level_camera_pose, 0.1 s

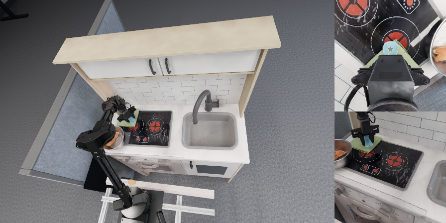R -330 714 404, 1 100 -2, -77 0 -63, 22. Camera 746, -17 85 50, 98 19 0
R417678351501600498423500437022

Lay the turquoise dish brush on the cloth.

R417681351501600498423499437000
